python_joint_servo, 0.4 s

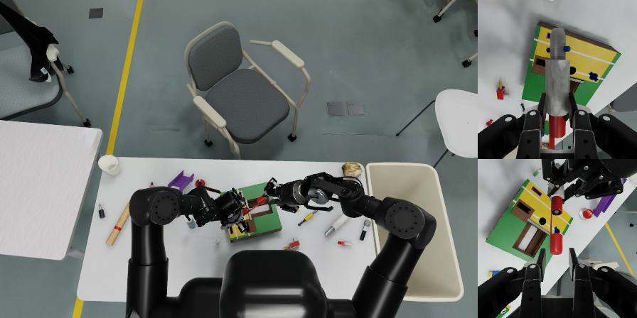R joints 108 -31 -30 92 32 8 -28, 368 -51 295, 13 50 -86, 55 68 48, 32. L joints -117 4 36 -95 42 -29 15, 323 51 209, 17 -16 -97, 81 58 5, 28. Camera 28 29 1372, 41 3 -91, 6 -100 0
right.servo_j([1.880, -0.533, -0.516, 1.599, 0.550, 0.138, -0.484])
right.gripper.move(0.032)
left.servo_j([-2.042, 0.063, 0.628, -1.651, 0.726, -0.510, 0.269])
left.gripper.move(0.028)

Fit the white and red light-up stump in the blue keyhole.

right.servo_j([1.859, -0.412, -0.506, 1.442, 0.686, 0.134, -0.621])
right.gripper.move(0.031)
left.servo_j([-2.042, 0.062, 0.628, -1.650, 0.726, -0.510, 0.269])
left.gripper.move(0.000)
